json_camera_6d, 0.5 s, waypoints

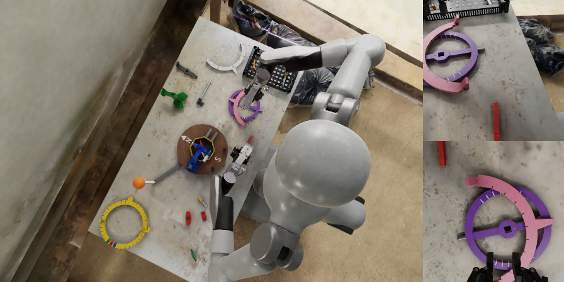R 186 -204 1361, -14 34 93, -85 -53 7, 23. L 153 50 1398, 37 -51 78, 85 51 -7, 19. Camera 1434, 0 -13 -99
{"right": {"position": [0.186, -0.204, 1.361], "rotation": [-0.515, 0.778, -0.359, -0.846, -0.529, 0.069], "gripper": 0.023}, "left": {"position": [0.153, 0.050, 1.398], "rotation": [0.365, -0.693, -0.622, 0.854, 0.515, -0.072], "gripper": 0.019}}

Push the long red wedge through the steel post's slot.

{"right": {"position": [0.186, -0.204, 1.361], "rotation": [-0.515, 0.779, -0.358, -0.846, -0.528, 0.068], "gripper": 0.023}, "left": {"position": [0.166, 0.030, 1.423], "rotation": [0.374, -0.689, -0.621, 0.848, 0.526, -0.072], "gripper": 0.019}}
